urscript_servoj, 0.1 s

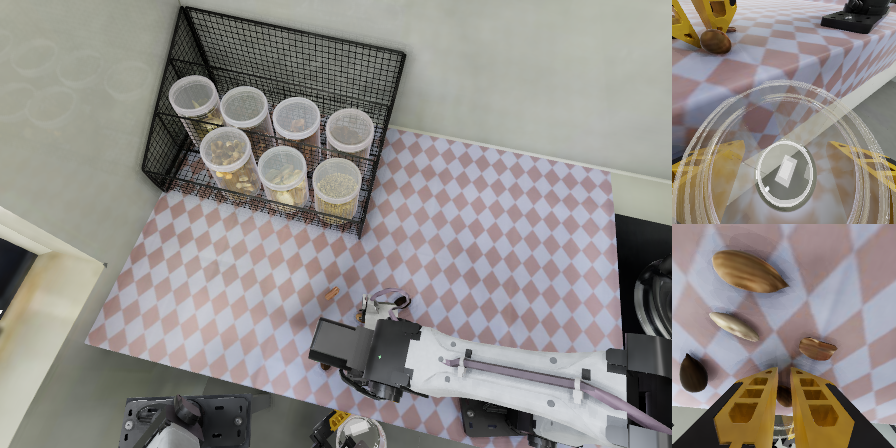R joints 72 95 51 -47 0 78, 79 -33 11, -1 0 -100, -11 -99 0, 10. L joints -127 121 25 30 -59 -63, -40 -13 -54, 56 -69 -46, -77 -64 2, 82. Camera 56 40 694, 39 -2 -92, -3 -100 1
servoj([1.2487, 1.6496, 0.8882, -0.8164, 0.0025, 1.3640]) # right
rq_move(227) # right
servoj([-2.2171, 2.1075, 0.4362, 0.5320, -1.0295, -1.1029]) # left
rq_move(34) # left

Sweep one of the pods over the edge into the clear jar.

servoj([1.3361, 1.6313, 0.9089, -0.8467, 0.0035, 1.4503]) # right
rq_move(228) # right
servoj([-2.1901, 2.1291, 0.4334, 0.5375, -1.0368, -1.0943]) # left
rq_move(63) # left
